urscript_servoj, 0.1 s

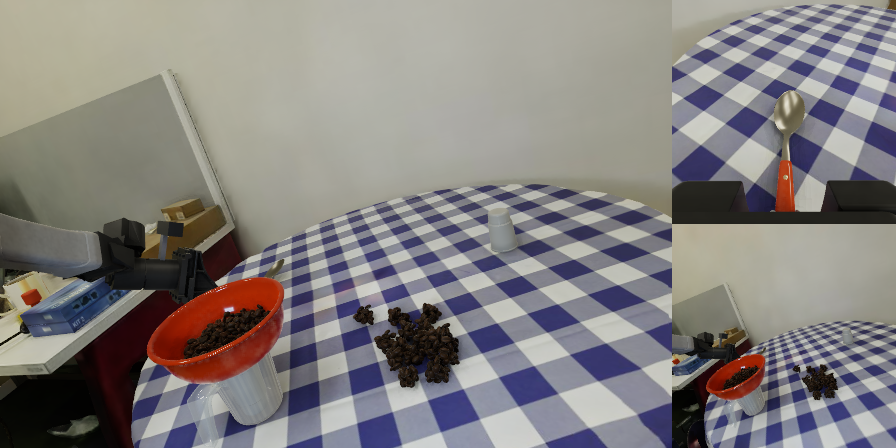R joints 33 152 121 -15 45 33, 568 252 29, 80 -32 -51, -34 -94 5, 15. Camera 140 -404 339, 76 57 -31, 49 -82 -30
servoj([0.5840, 2.6532, 2.1068, -0.2655, 0.7842, 0.5782])
rq_move(203)

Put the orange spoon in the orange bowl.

servoj([0.5609, 2.4126, 1.9353, -0.2679, 0.7372, 0.5439])
rq_move(255)
